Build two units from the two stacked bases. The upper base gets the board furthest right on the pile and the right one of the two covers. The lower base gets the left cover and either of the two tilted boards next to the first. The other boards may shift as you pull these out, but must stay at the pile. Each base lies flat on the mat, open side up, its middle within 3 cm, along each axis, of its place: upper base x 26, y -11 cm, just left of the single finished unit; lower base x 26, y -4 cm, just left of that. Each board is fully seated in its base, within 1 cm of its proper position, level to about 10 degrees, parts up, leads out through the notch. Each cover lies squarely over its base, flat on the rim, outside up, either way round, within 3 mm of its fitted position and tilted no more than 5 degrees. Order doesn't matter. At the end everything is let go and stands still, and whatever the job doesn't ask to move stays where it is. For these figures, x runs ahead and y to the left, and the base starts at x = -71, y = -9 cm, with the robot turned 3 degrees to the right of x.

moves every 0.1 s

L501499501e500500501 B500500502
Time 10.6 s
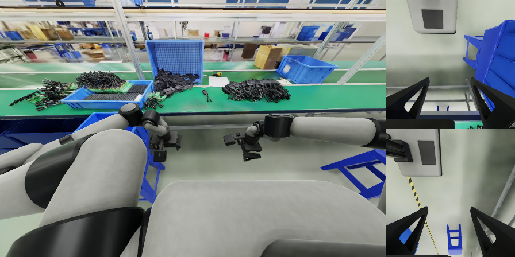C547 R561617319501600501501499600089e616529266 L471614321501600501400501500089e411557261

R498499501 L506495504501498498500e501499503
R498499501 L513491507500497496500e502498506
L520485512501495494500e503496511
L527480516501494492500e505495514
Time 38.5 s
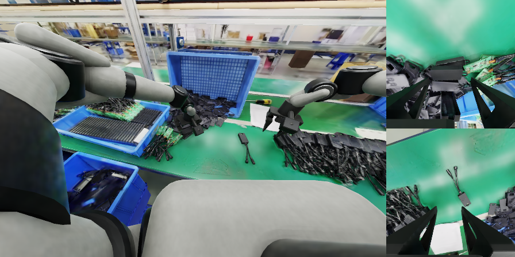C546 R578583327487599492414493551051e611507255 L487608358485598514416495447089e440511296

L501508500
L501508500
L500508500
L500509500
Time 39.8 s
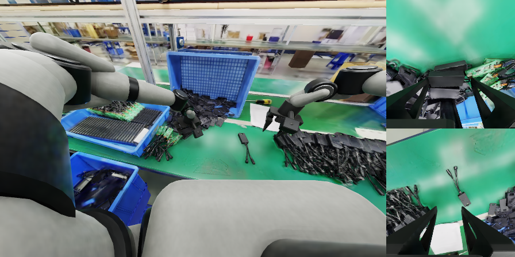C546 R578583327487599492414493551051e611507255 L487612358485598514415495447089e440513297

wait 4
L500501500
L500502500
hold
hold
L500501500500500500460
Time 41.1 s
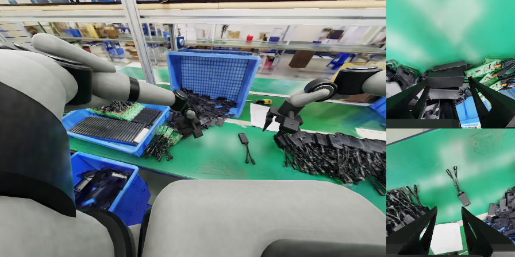C546 R578583327487599492414493551051e611507255 L487612358485598514415494447082e440514297

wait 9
R496499499498502502500 L502495500
R491499499497503505500 L503489499
R492500499497502504500 L503487498
R491501500496503504500 L502485498
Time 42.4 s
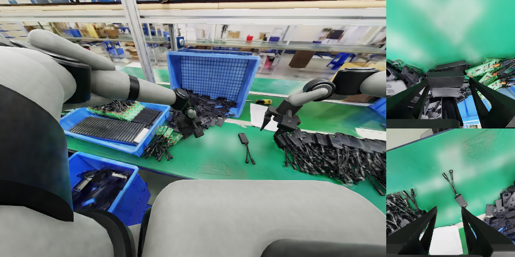C546 R575582327481598489416490554051e611507256 L488610358485598515415495448082e441512297

R488501500494505506500 L501484498
R485501499494505507500 L500482498
R490501499496504505500 L501484500
R493500499497503504500 L501484499
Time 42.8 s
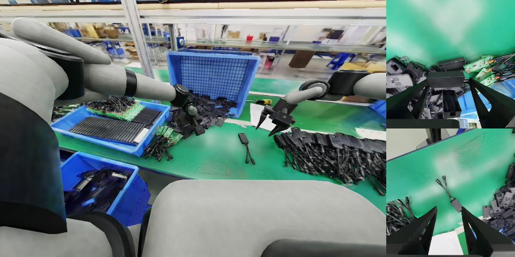C546 R570581327472595485421486560051e611508257 L489606357485598515415495448082e440510295

R494501499496503504500 L501483498
R493502499496503504500 L501480497
R492502499496503504500 L501480498500500499490
R492501499496503504500 L501481497
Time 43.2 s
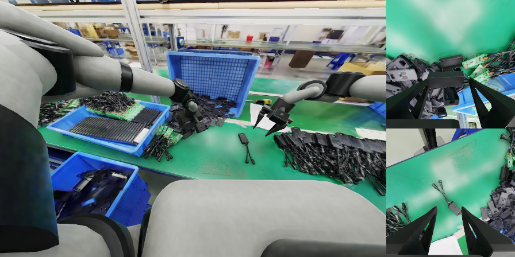C546 R566581328465592483425483564051e612509259 L490600356485598515415495447082e439507294

R492502499496503504500 L501481497
R495502498497502503500 L501485497
R493502498496502503500 L500485496500502497490
R491501499495503505500 L498485492499504494490
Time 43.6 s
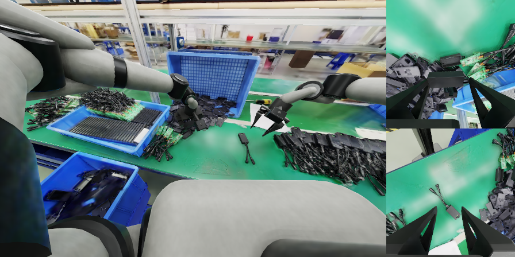C546 R563581328459589480428482567051e612510260 L490596355488598514414497449082e438504291

R488502498495504506500 L497482493500504492490
R489503498495504506500 L497481494501503492490
R491502498496503505500 L498485495501502494490
R488500499495504506500 L498488494500503493490
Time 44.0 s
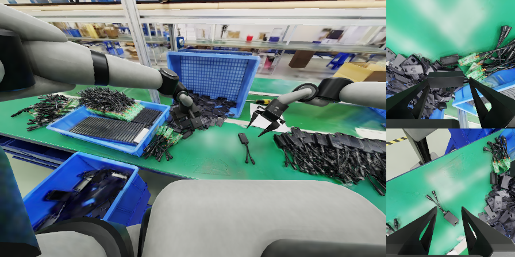C546 R559581327452584477432481571051e612512261 L488591352497599515412505453082e433502286

R487500500494505506500 L498489492500505490490
R485501499494505507500 L496489491500505489490
R487502499495505506500 L494490493500504491490
R487502499495505507500 L495490494500504491490
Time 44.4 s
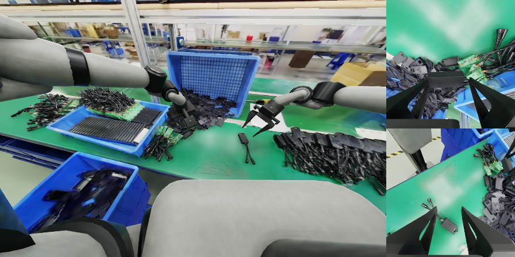C546 R553581327443578475440480577051e612513262 L487588349511598514410516459082e428501280

R485500499494505508500 L497490492500505490490
R483501499494505508500 L495490491500505490490
R486501499495504506500 L495491492500504491490
R486501498495504506500 L495492493500504491490
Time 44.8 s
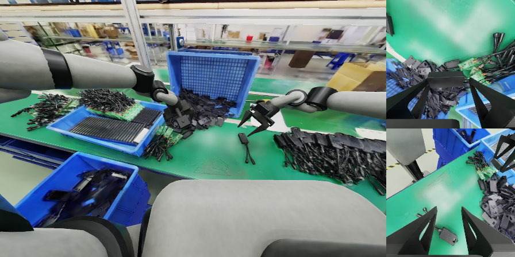C546 R548580328434570474447481583051e612515264 L486586346525596512411528464082e425502276

R485500499494505508500 L496491492501505491490
R483500498494505508500 L494490492501505490490
R485501498495504507500 L494491493500504492490
R485500498495503507500 L494492493500504492490
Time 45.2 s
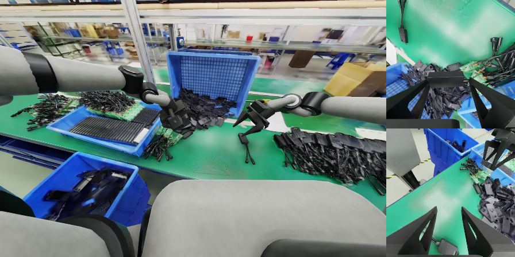C546 R542580328425561474455481587051e612517265 L484583342537592510413539470082e422502273

R484500498494504507500 L494491493501505491490
R483501498494505508500 L492490493500505490490
R485500497495504507500 L493492494500503491490
R485500498495504507500 L494492494500503491490
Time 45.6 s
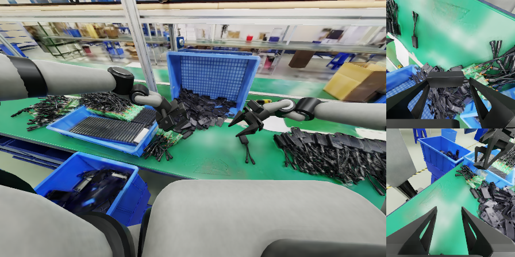C546 R537580328418551475462483591051e612519266 L483581339550586507417550475082e420504270

R484500498494505507500 L494491492500505491490
R483500498494505508500 L493490492501505491490
R485500497495504507500 L493492493501504492490
R485500498495504507500 L493493493500503492490
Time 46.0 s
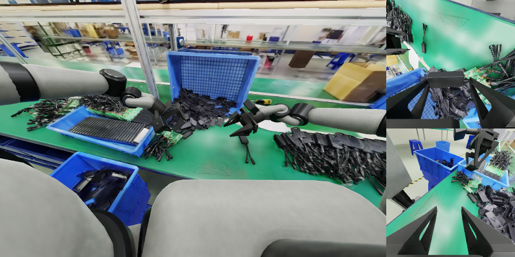C546 R531579328412541478470486595051e612522267 L481579336560580503422560481082e418505269

R484500498494504507500 L494492494500504492490
R483500498494504508500 L493492493500504492490
R485500498495504507500 L494493494500503493490
R485499498495504507500 L495494495500502494490
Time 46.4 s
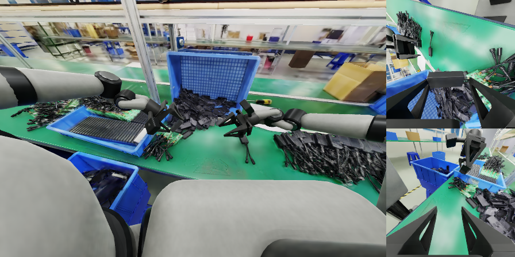C546 R526579328407531481477490597051e612525269 L479577333568573500428568484082e417507268

R484499498494504507500 L496494496500502495490
R483500498493505508500 L496494497500502496490
R485500497494504507500 L496495497500502497490
R486500497495504507500 L497496499
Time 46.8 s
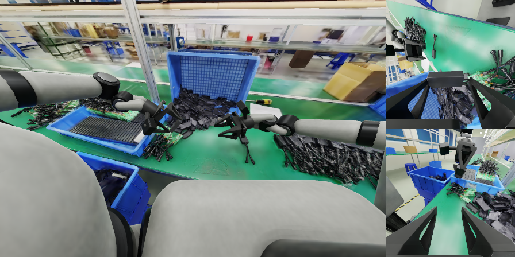C546 R520579328403520486485496599051e612528270 L479576332572569497431571486082e416507268

R484498499495504507500 L497497500
R483499498494505508500 L498497500
R485499497495504507500 L498496500
R486500497495504507500 L498496500
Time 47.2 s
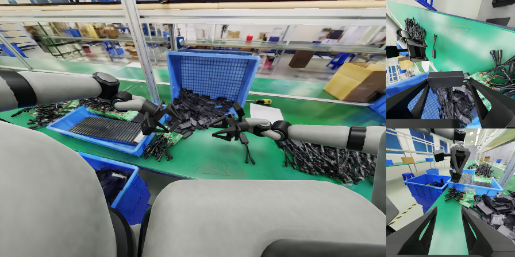C546 R514579328401511491491502600051e611532271 L478575332572569497431571486082e416508268

R485498499495504508500 L499497500
R483497498494504509500
R485498498495504508500
R486498498496504507500
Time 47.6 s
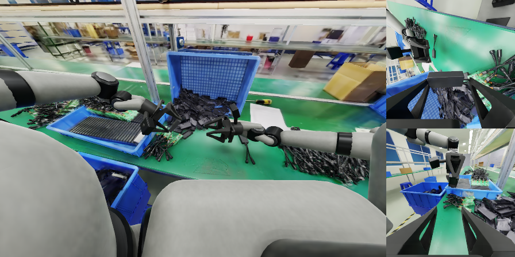C546 R509578329400500497497508600051e610536273 L478575332572569497431571486082e416507268

R487498498496504506500
R487498497495503506500
R488498498496503506500
R490498499497503506500
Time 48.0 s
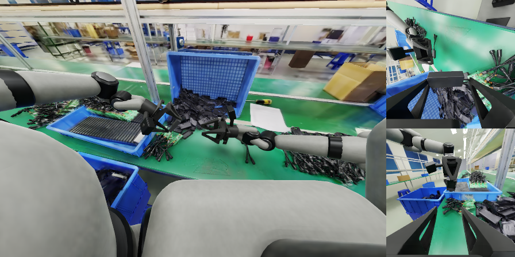C546 R505578329400493502501513599051e610540274 L478575332572569497431571486082e416507268

R492498498497502505500
R493499498497502504500
R492498498498502504500
R492498498498502504500
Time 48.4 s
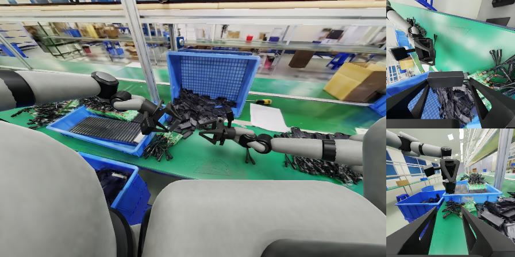C546 R502578329401488506504516599051e609543275 L478575332572569497431571486082e416507268

R493498498498502503500
R494498498498502503500
R494498498498501504500
R493498498497501504500
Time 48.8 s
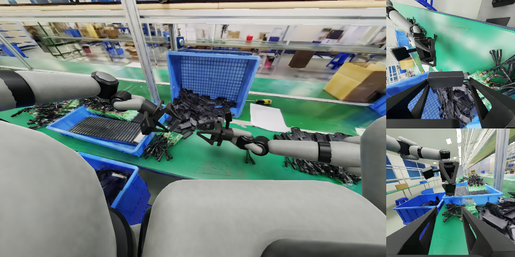C546 R500577329402485508505519598051e608545275 L478575332572569497431571486082e416507268

R494499499497502503500
R495499499498502502500
R495499498499501503500
R494498498499501504500
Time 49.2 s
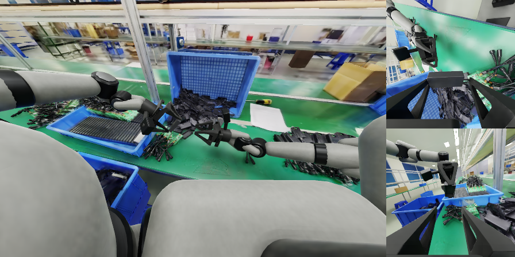C546 R498577329402482510506522597051e607547276 L478575332572569497431571486082e416507268

R494499499498502503500
R495499499498502503500
R495499499498501503500
R496499498
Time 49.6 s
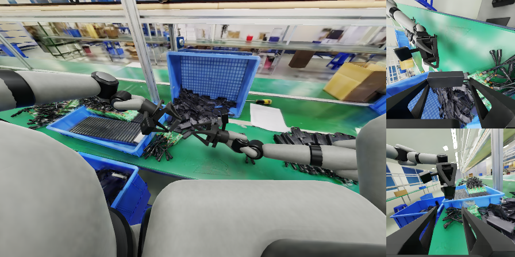C546 R496577329403479513507524597051e607550276 L478575332572569497431571486082e416507268

hold
hold
hold
R490497501
R480495502500501501500
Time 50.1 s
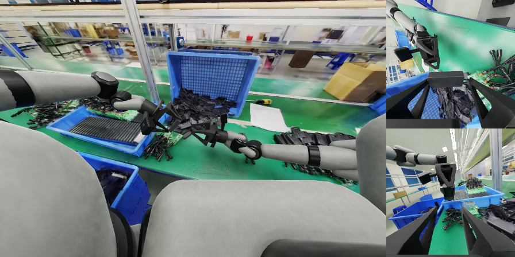C546 R494576330404478514508525596051e606551277 L478575332572569497431571486082e416507268

R472493502
R473493501502500501500
R478495501
R488498501
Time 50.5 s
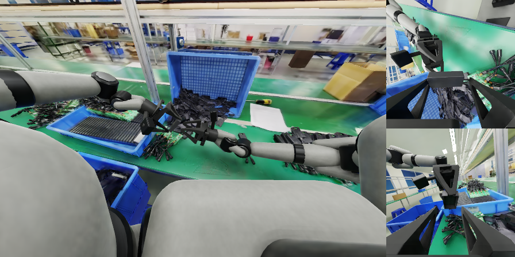C546 R485574330404475514508525596051e601555281 L478575332572569497431571486082e416507268

R490499501
R490499502
R489498501
R492498501
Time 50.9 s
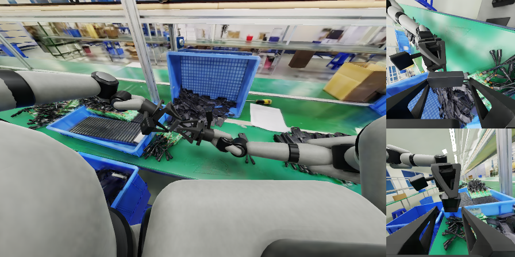C546 R481573330404475515508526596051e599557283 L478575332572569497431571486082e416507268

R494499502
R495499503
R494498503
R494498502
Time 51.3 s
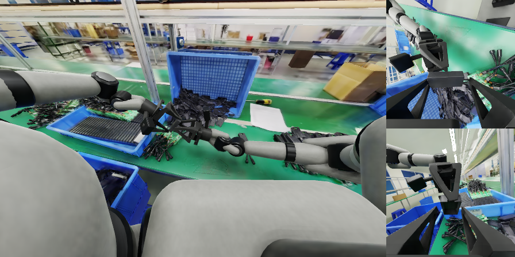C546 R479573330404476515508526596051e598558284 L478575332572569497431571486082e416507268

R494498502
R496499502
R498499502
hold
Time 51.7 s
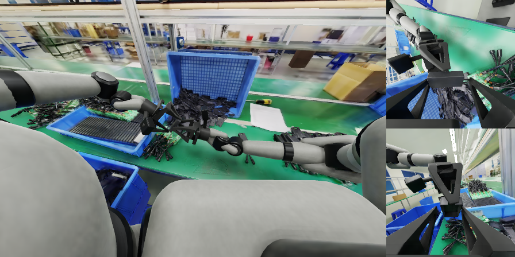C546 R477572330404475514508526596051e597558285 L478575332572569497431571486082e416507268

R500500502502500499460
R500500502502500499460
R500499500501500500462
R499499500501500500466
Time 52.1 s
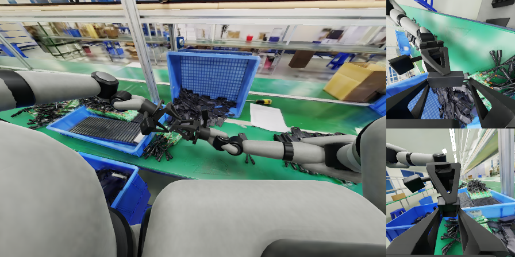C546 R478573331404476515509525596035e597558285 L478575332572569497431571486082e416507268

R499499499501499500466
R500499499501499500466
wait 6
L500500500500500500514
L500500500500500500508
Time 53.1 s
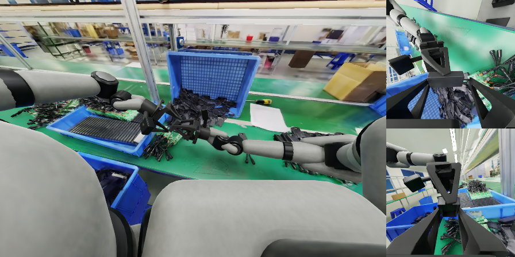C546 R478572331404476514508524597035e597558285 L478575332572569497431571486084e416507268

L500500500500500500508
hold
hold
hold
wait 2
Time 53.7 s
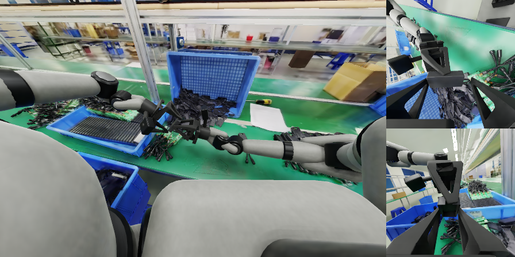C546 R477572331404476513508523597035e597558285 L478575332572569497431571486089e416507268

hold
L496496500
L492492500
L488489500
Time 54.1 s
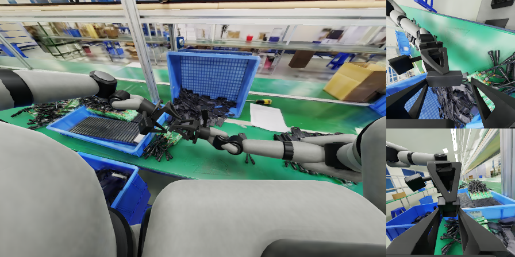C546 R477572331404476514508524597035e597558285 L476574331572569496431571486089e416507267

L487487502
L486490502503502503460
L485493502504505505460
L485494502504506506460
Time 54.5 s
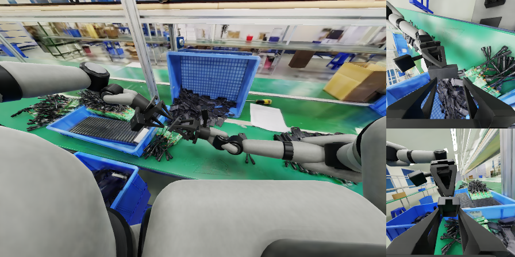C546 R477572331404476514508524597035e597558285 L471571332569573496427568491047e416506266

R505502500 L491499502504505506480
R511503499 L497505501504506506500
R515504498 L501507501504507506500
R516503497 L503507501505507506500
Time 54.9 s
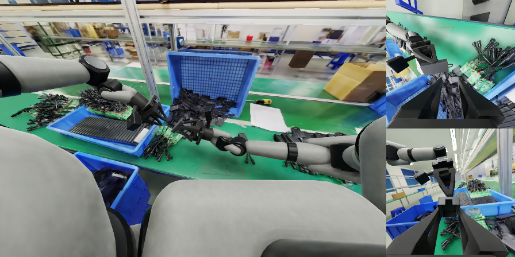C546 R482574331404476514508524597035e599557283 L468573333561579496421561501034e416506267

R509501498 L504505499502504503500
R509502500504498497490 L502506500503505503500
R511503500507496494490 L500509502504507506500
R515504502509496492490 L502511502505508508500
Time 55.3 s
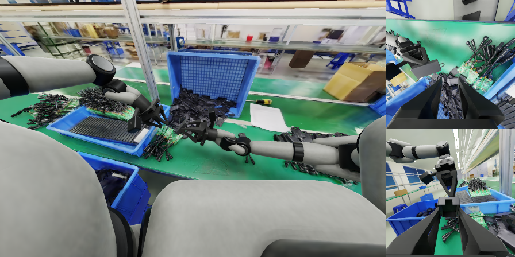C546 R485575330403479510506520598035e601554282 L468576332554584495417554510034e416506268

R512503503508497493490 L504508501504506505500
R511505503509496492490 L502509502505507506500
R512506502511494490490 L500513503506508509500
R512505505510495490490 L502511502505508508500
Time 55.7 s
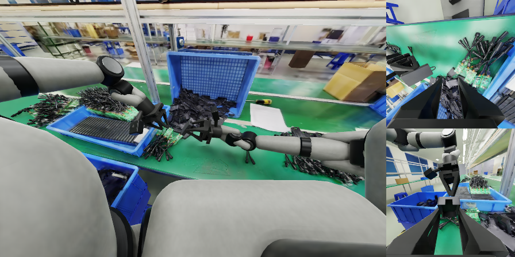C546 R490577331401489502501509600035e603549282 L468580332545589495413544522034e416507270

R512504505511495490490 L503511502506509508500
R513506503512493489490 L500513503507510510500
R513506504510495490490 L501512502506508508500
R513505505510495490490 L501512503506508509500
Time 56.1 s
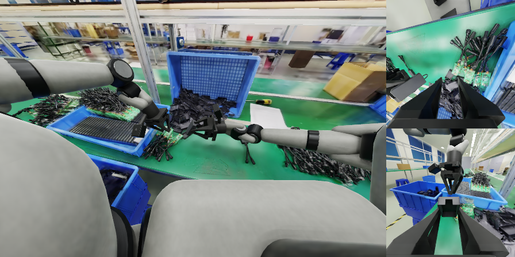C546 R494579331400501494494497600035e604544282 L467585333533594498412531535034e417508271

R513506503512493489490 L500514503507509510500
R513505505511495490490 L502512502505508508500
R513504505511495490490 L501513501505508509500
R514506504511494489490 L499516501506510511500
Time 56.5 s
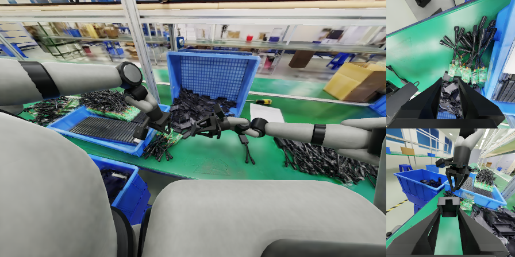C546 R499581332402515487485485598035e605540282 L466589334520598503414516548034e417509273

R513505506510495490490 L502514500505509508500
R510503505508496493490 L503514501503505505500
R508504503507496494490 L501515501502503504500
R509504503507497493490 L502517501502504504500
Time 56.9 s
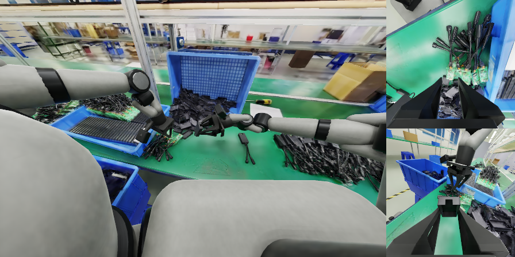C546 R502583333405525484478478595035e605537282 L466595335513599506416507554034e418511275

R509502504508497493490 L502517501502504504500
R509501503507496494490 L503517500502504504500
R510503503508495493490 L503517500502502502500
R512504504510495491490 L504517501
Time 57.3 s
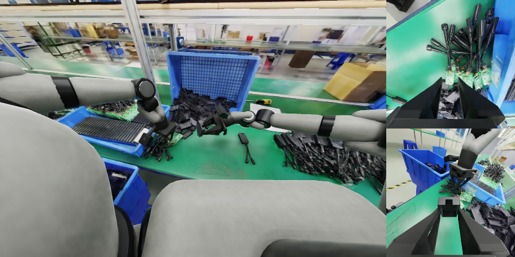C546 R505585333408535481470472591035e605535282 L467601335509599509418503557034e418513277

R512503505510495491490 L502517501
R509501505508496493490 L502513500
R511503505509496492490 L500507500
R514505505511494490490 L500503501
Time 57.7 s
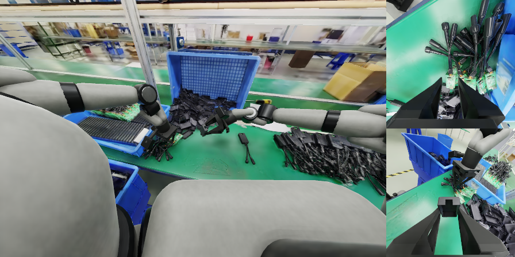C546 R509586334414547480462466586035e605532282 L468604335510599508418503558034e418515278

R514504506510495491490 L499502502
R514503506511495491490 L500502502
R515505505512493489490
R514503505510494490490
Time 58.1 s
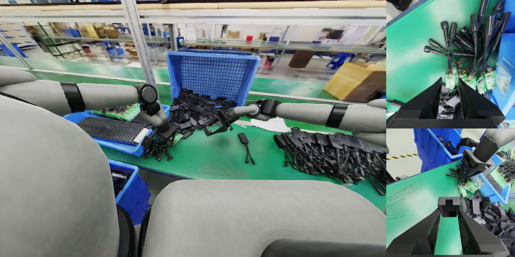C546 R514588335422559480450461577035e605529281 L468604335509599509418503558034e418515279

R513502506510495491490
R515504505512494490490
R514503505511495491490
R513503505510494490490
